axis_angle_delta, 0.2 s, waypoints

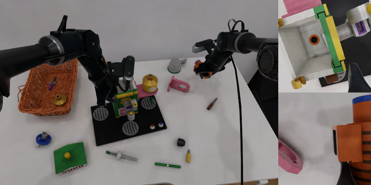R 530 -344 89, 27 -2 -96, 25 -96 10, 38. L 389 35 186, 7 -23 -97, -98 17 -11, 25. Camera 8 -5 695, 60 -7 -80, -11 -99 0

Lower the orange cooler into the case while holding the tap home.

right position: -0.1 0.0 0.1; rotation: 0.49 0.21 -0.84 0.2; gripper: 0.0
left position: 0.0 0.0 0.0; rotation: 0.55 0.34 0.76 0.1; gripper: 2.5
